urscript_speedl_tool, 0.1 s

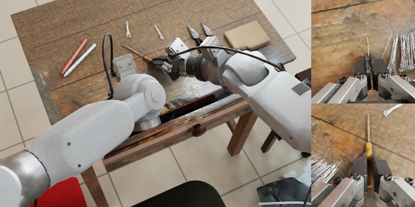R -6 925 625, -67 57 48, 57 0 82, 9. L -83 926 523, -17 86 49, 95 1 31, 2. Camera 937, 0 88 47, 100 0 0

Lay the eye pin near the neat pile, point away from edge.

speedl(in_tool([-0.004, 0.002, 0.000, 0.00, 0.00, 0.00]), a=5) # right
rq_move(255) # right
speedl(in_tool([-0.004, 0.001, 0.008, 0.00, 0.00, 0.00]), a=5) # left
rq_move(255) # left
